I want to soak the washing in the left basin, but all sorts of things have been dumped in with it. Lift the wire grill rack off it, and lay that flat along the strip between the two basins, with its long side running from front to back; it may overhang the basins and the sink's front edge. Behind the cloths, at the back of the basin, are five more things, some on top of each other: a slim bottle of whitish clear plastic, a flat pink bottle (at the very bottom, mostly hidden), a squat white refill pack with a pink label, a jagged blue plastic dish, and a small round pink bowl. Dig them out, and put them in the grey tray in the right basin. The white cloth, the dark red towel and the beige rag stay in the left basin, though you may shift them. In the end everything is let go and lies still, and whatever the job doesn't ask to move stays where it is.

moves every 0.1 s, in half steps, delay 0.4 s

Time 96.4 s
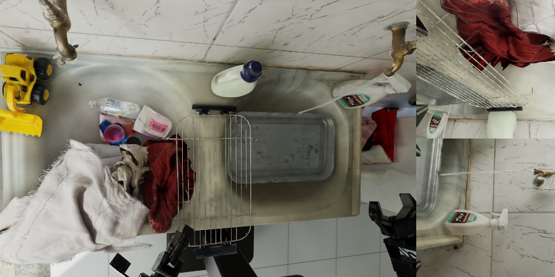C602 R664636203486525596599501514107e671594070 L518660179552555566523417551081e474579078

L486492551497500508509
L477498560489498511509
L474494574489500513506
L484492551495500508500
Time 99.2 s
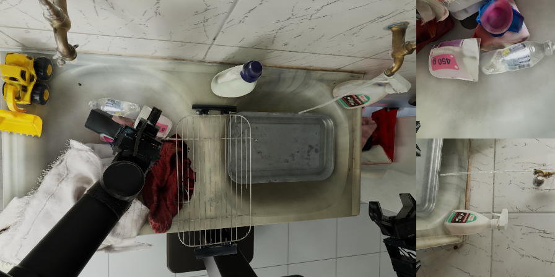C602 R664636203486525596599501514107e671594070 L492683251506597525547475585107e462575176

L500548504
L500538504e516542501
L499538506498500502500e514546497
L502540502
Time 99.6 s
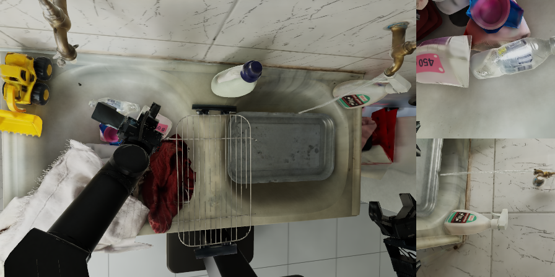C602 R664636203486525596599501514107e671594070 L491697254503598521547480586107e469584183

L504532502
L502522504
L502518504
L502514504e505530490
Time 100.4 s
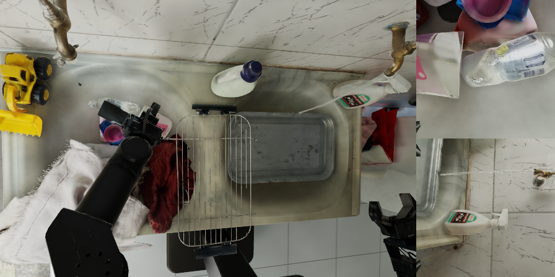C602 R664636203486525596599501514107e671594070 L490709256501598519548483586107e476596186

L504508502e505522490
L504504500e501520488
L502502498
hold
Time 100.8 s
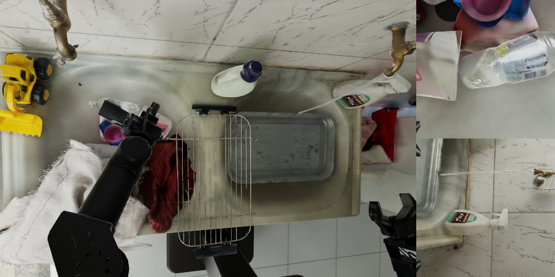C602 R664636203486525596599501514107e671594070 L490712256501598518547484587107e477600184

hold
hold
hold
hold
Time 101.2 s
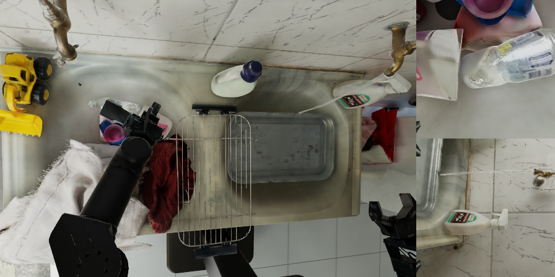C602 R664636203486525596599501514107e671594070 L491713256501598518547484587107e477603183

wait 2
L502528498500502498500
L505550494500502496500
L509558489498502496500
L507548491500502496500
L505532494e525534494
L502526496e526532496
L508526499
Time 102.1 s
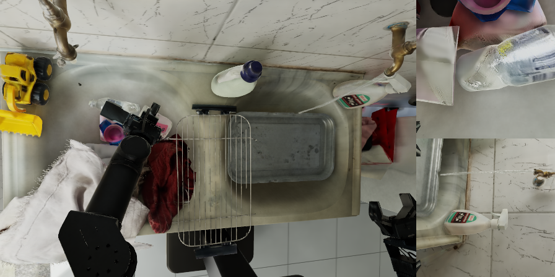C602 R664636203486525596599501514107e671594070 L490718256503598518548482586107e481606184

L508526497
L504522496
L502518496
L502516496
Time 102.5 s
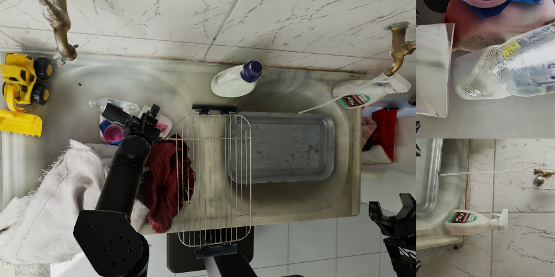C602 R664636203486525596599501514107e671594070 L491725256504598519548481586107e487612184

L504516496
L505516494
L505512494
L502506496498500500460e522510502
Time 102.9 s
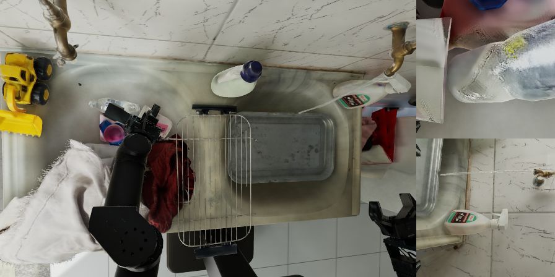C602 R664636203486525596599501514107e671594070 L491727257505598519548481586107e492615186

L504502496498500498460e506506499
L506502499500498498460
L504502498500500500460
L504502498500500500460
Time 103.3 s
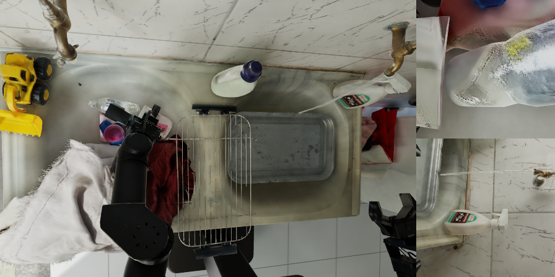C602 R664636203486525596599501514107e671594070 L491729257504598519548481586104e496616187

L504500498
L504500498
L504500498e508504501
L504502498e510504501
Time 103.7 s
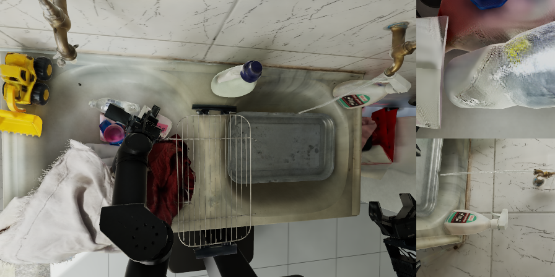C602 R664636203486525596599501514107e671594070 L491729256504598519547482586102e497617186

L504502498e510502503
L503456508
L503410516e394448471
L504378526
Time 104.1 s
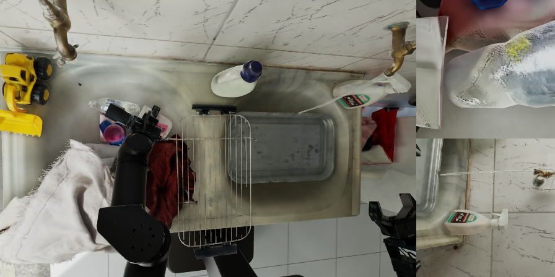C602 R664636203486525596599501514107e671594070 L491729256504598519547482586102e493616185

L505374537
L501420530
L498464522
L497490508
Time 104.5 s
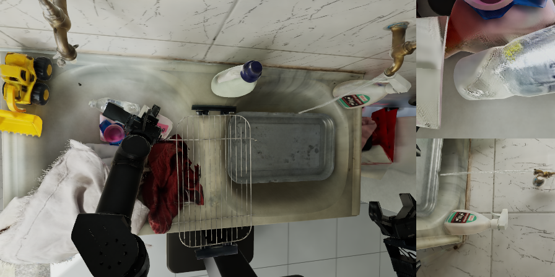C602 R664636203486525596599501514107e671594070 L491720256504599516547484587102e484611183

L497490508
L495492508
L497492508
L497494506
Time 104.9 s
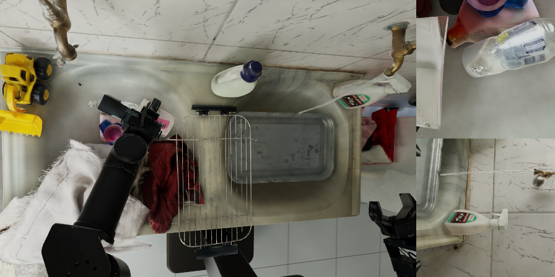C602 R664636203486525596599501514107e671594070 L492708259505598518548482586102e476605180

L498496504
hold
hold
hold
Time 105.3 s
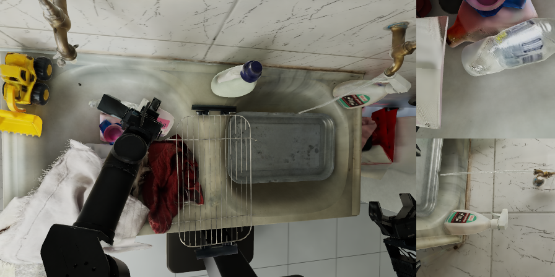C602 R664636203486525596599501514107e671594070 L492707260505598518547482586102e476605180

hold
L498454500499500494490
L496406502499498490490
L495382510501494488490
L503386506501496488490
L514402503501498488490
L520410502501496490490
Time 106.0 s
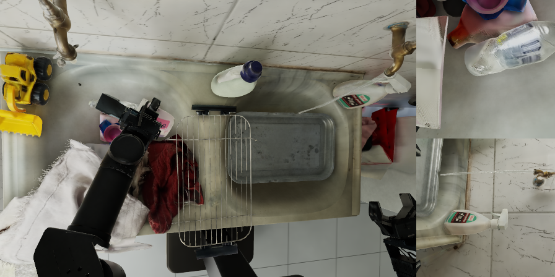C602 R664636203486525596599501514107e671594070 L491701259507598517547482586102e473603179

L536424497499496490490
L547432496501498490490
L557448495501498490490e495506488
L563458491499498490490e499514492
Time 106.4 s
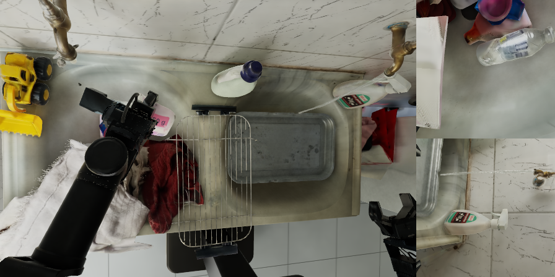C602 R664636203486525596599501514107e671594070 L493678260514598517542479588102e465594174

L547480492499498492490
L553492491499500494490
L565494488499498494490
L569492486499500492490
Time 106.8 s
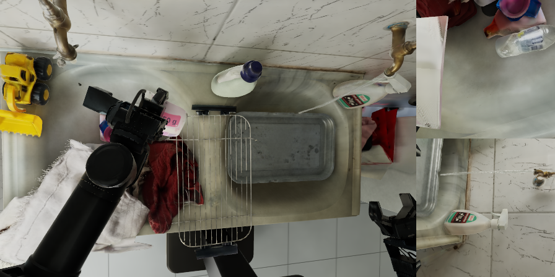C602 R664636203486525596599501514107e671594070 L501667259519597517538476589102e463592172

L567498488499500494490e514532503
L571504488499500494490e520540504
L586510483499500490490
L551508486
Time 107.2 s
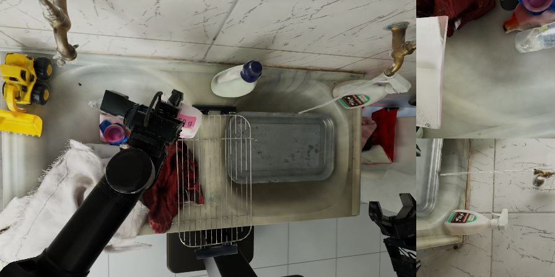C602 R664636203486525596599501514107e671594070 L513664257524596517535475590102e464595172

L551506488498500496490
L563508489e527538508
L584510483499502494490e535546511
L558508485497500492490
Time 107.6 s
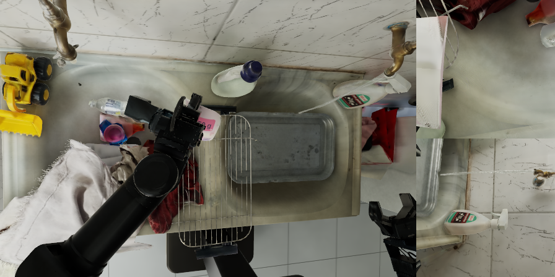C602 R664636203486525596599501514107e671594070 L526664255527595517534474590102e467600173

L553508489
L565506490498498496490
L584508483499500492490e539540511
L555506487e530534503
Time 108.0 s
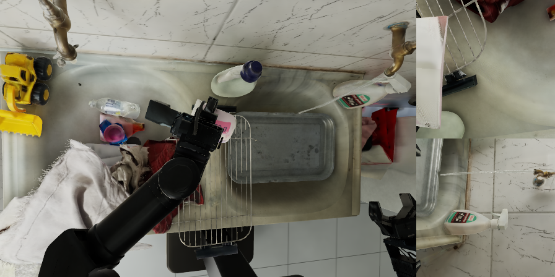C602 R664636203486525596599501514107e671594070 L536665254529594517532474591102e471605175

L556508485
L565508488498500496490
L584508483499502492490
L555506489
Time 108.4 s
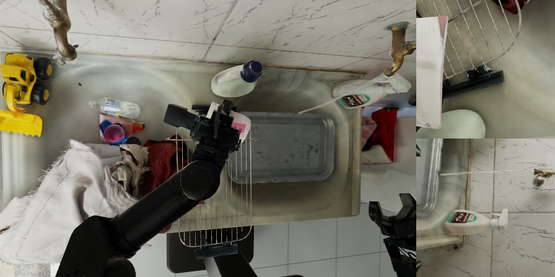C602 R664636203486525596599501514107e671594070 L549666252532593517530473591102e478610177

L553508487498500496490
L565510486498498496490
L582510481499500494490
L555508487
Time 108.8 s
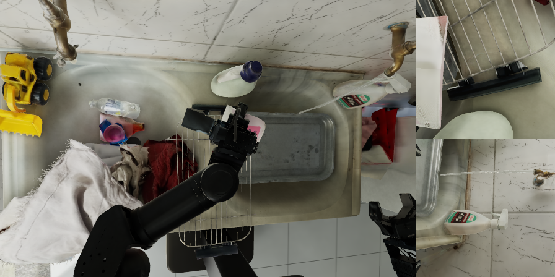C602 R664636203486525596599501514107e671594070 L559667250534592517529472592102e483614179

L553508489498500496490
L563510489498498496490
L580508483497500494490
L553506487
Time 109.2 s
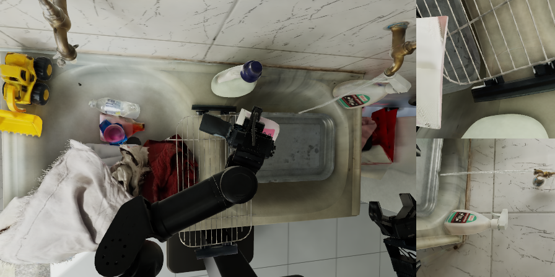C602 R664636203486525596599501514107e671594070 L571668248537591517527472592102e490618181

L553508491500500496490
L565512492500498496490
L580514483499500494490
L551512488
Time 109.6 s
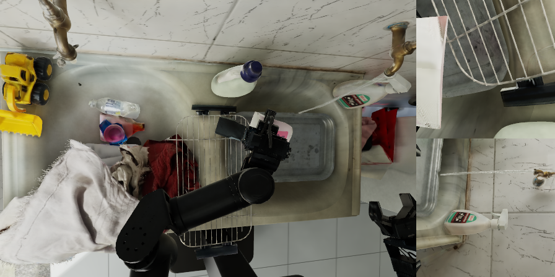C602 R664636203486525596599501514107e671594070 L584669246540590516525472593102e499621184

L547520492498500498490
L559528495498498496490
L575532490497500494490
L547522490
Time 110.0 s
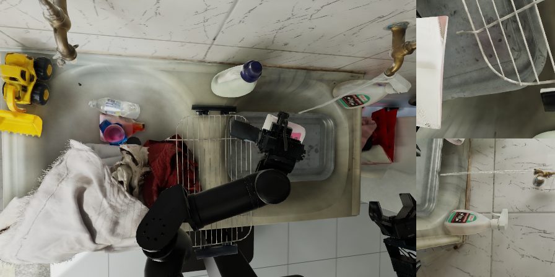C602 R664636203486525596599501514107e671594070 L594670245542589517523471593102e507623185

L543528494
L552540498500500498490
L563542493498500496490
L543532492e534498505
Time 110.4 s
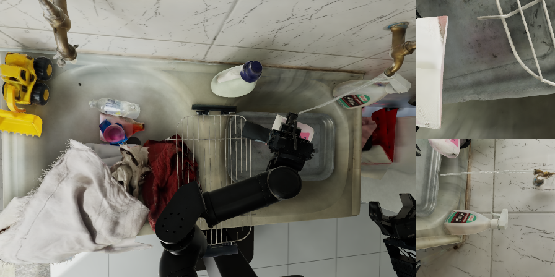C602 R664636203486525596599501514107e671594070 L605675245544588517521471593102e516625185

L529532492e522496504
L520530500
L520530496
L519526494
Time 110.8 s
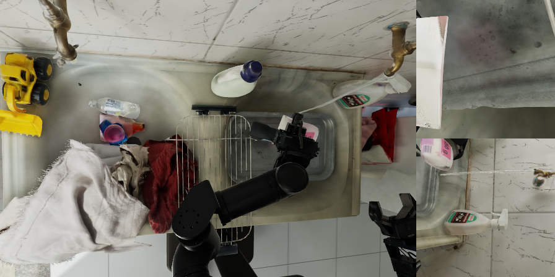C602 R664636203486525596599501514107e671594070 L614681245546587517520471594102e524626185

L515524493
L513518493
L513514493
L513514491
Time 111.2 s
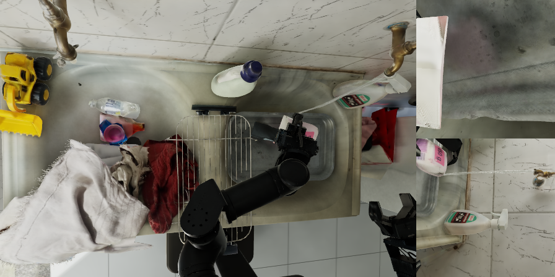C602 R664636203486525596599501514107e671594070 L618687246546587518520471594102e528626185

L513514493
L511514493
L511512493
L509508493
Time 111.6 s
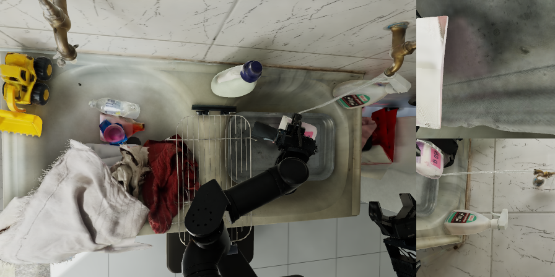C602 R664636203486525596599501514107e671594070 L619690246546587518520471594102e530626185

L507504493
L507502493
L507502493
L507502493
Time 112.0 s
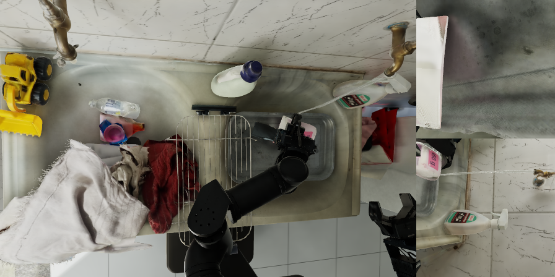C602 R664636203486525596599501514107e671594070 L620692246546587517520471594102e531626184

L507502493
L505502494
L502502496
L502500498
hold
L502498500500500498514
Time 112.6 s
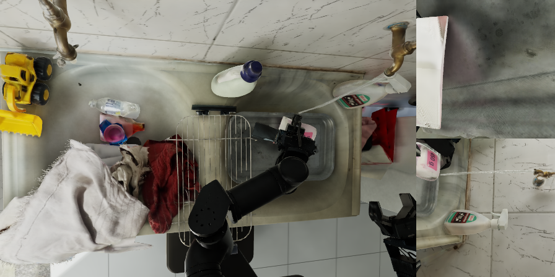C602 R664636203486525596599501514107e671594070 L621692245546587517520471594102e532626184

L500498500500500498506
L498498502500500500505
L496502502
L494502501
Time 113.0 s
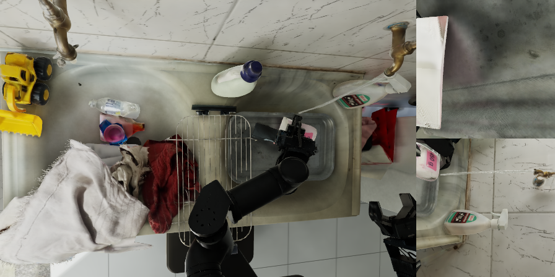C602 R664636203486525596599501514107e671594070 L621692245546587517520471594102e532626184

L496502502
hold
hold
hold
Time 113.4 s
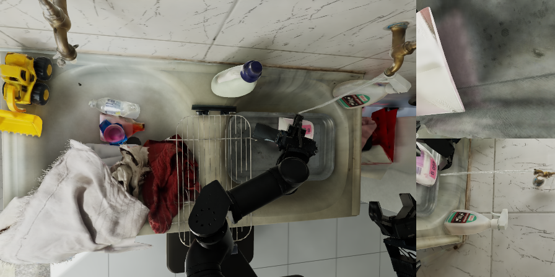C602 R664636203486525596599501514107e671594070 L621692245547587517520471594106e532626184

L476458496
L455416490500498504500
L434408502505496512482
L421420507508496523482
L421446511508496523468
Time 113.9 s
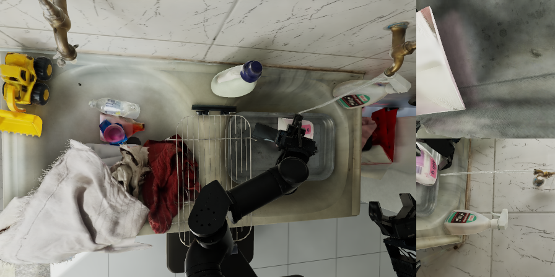C602 R664636203486525596599501514107e671594070 L620691245546587516520472594106e530626185

L433462512508498519479
L433474510506496519487
L455482506505498512500
L453488506503500510500e469476513
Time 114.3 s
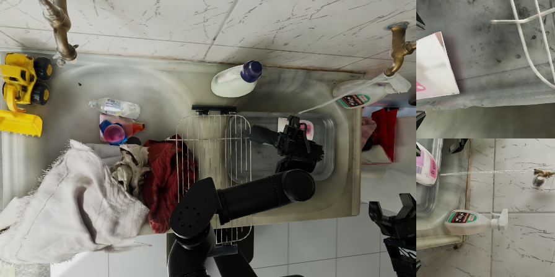C602 R664636203486525596599501514107e671594070 L605676245535592519520472594088e520622188

L439492507503498510500e457474510
L425488512503498512500
L451492506501500508500
L451494508503498506500
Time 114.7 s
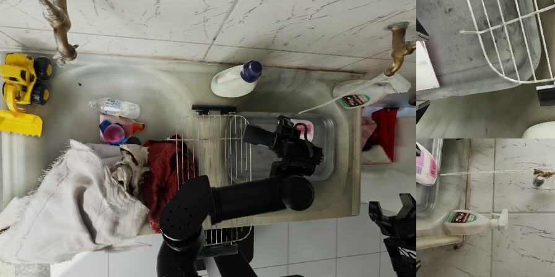C602 R664636203486525596599501514107e671594070 L592671246523594523522472593071e512617192

L439496505503498508500
L423496507503498510500
L449494506501500506500
L449494506501498506500
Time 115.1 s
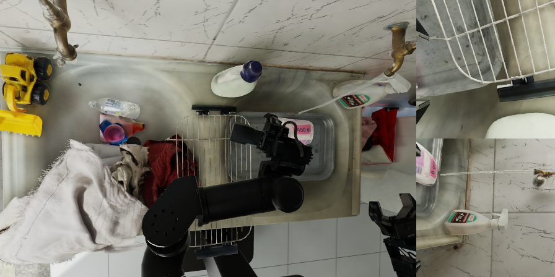C602 R664636203486525596599501514107e671594070 L581670248517595525522472593071e505613193

L439494507501498508500
L425496510503498510500
L449496506503500508500
L449496504501500508500
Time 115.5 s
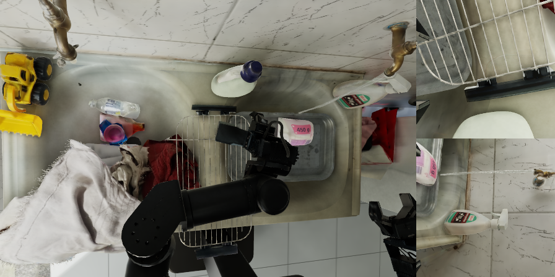C602 R664636203486525596599501514107e671594070 L569669249511596526522472593071e497610192

L439496505501498508500
L425494510503496510500
L449496506501500506500e470472495
L449496506501500506500e470472493
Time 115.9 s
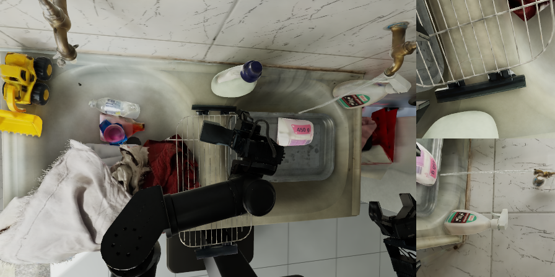C602 R664636203486525596599501514107e671594070 L557668250505596528523472593071e490607190

L437492509503500510500
L425494508503498510500
L449496504501498506500
L449500506501498506500
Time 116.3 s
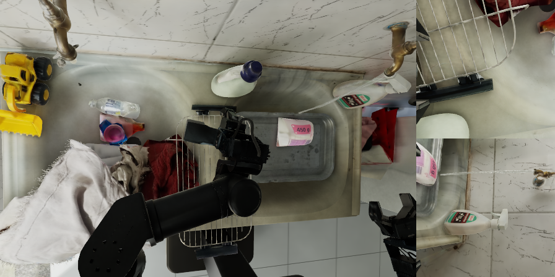C602 R664636203486525596599501514107e671594070 L545668252500596529523472593071e483603187

L439500507503500508500
L423502509503498510500
L451502506501498506500
L451506508501498506500
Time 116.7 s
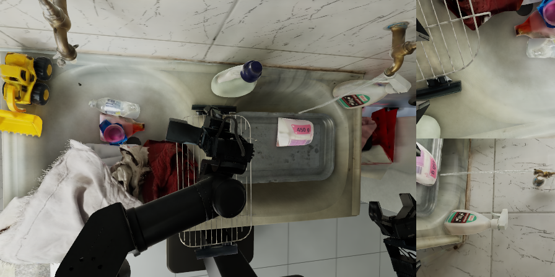C602 R664636203486525596599501514107e671594070 L532667253494595530523472593071e477599184

L441510509501498508500
L423514511501496510500
L427520512503498508500
L429524510503498508500
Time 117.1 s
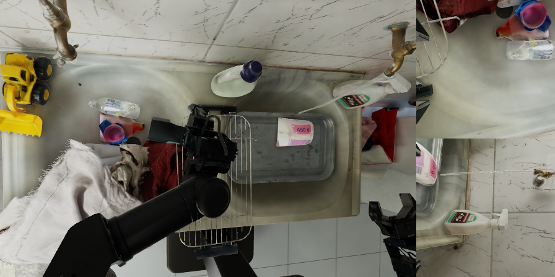C602 R664636203486525596599501514107e671594070 L520668255488594531525472593071e471597180

L431530506499498508500
L433534508499498508500
L433540508499498506500
L435544506499498506500
